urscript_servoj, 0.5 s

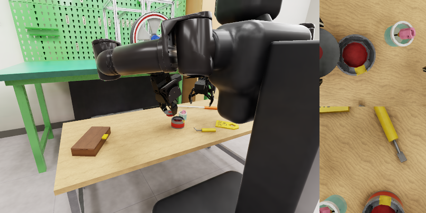R joints -81 -50 99 -127 10 38 78, 387 -139 -204, 6 0 -100, 75 66 4, 103. L joints -79 42 -85 -114 78 71 -5, 398 64 -211, 9 -35 -93, -96 -27 1, 67. Camera -348 493 120, 85 -42 -33, -44 -90 0
servoj([-1.4110, -0.8771, 1.7231, -2.2186, 0.1766, 0.6565, 1.3568]) # right
rq_move(22) # right
servoj([-1.3839, 0.7260, -1.4806, -1.9942, 1.3620, 1.2383, -0.0946]) # left
rq_move(103) # left

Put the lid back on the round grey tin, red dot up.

servoj([-1.5319, -0.9452, 1.9293, -2.2197, 0.3637, 0.1214, 1.4060]) # right
rq_move(24) # right
servoj([-1.4318, 0.7065, -1.5343, -1.9851, 1.3996, 1.2324, -0.0700]) # left
rq_move(132) # left
